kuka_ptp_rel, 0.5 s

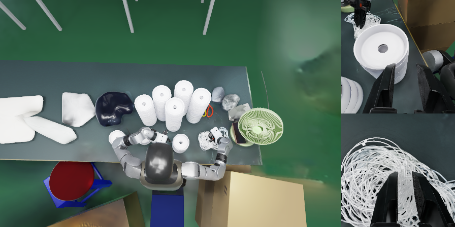R joints -3 -52 -15 16 7 24 64, 238 -319 31, 48 35 -80, 58 -82 -2, 16. L joints -51 45 -29 -44 -38 59 -58, 145 -36 181, -26 -78 -57, -94 35 -3, 25. Camera -19 -33 1155, 35 -1 -94, 2 -100 1

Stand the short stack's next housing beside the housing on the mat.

R: PTP_REL {A1 0.07, A2 0.07, A3 -0.12, A4 -0.27, A5 -0.13, A6 0.16, A7 -0.33}
R: GRIP(17.0)
L: PTP_REL {A1 -2.88, A2 -2.90, A3 -0.76, A4 0.68, A5 -1.15, A6 2.68, A7 1.01}
L: GRIP(25.7)
